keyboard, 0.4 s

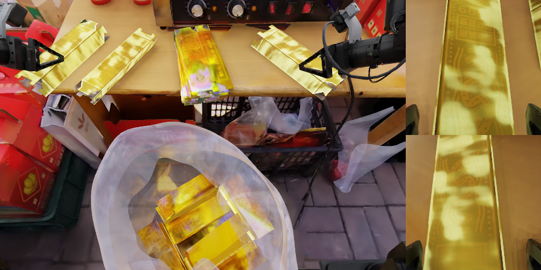R 281 417 444, -61 65 44, 75 31 58, 85. L -377 410 450, 51 65 57, 85 -29 -43, 85. Camera 450, 1 87 49, 100 -1 0

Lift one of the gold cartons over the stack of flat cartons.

R> a2 f15 s8 x5 L> d5 f15 s7 x5
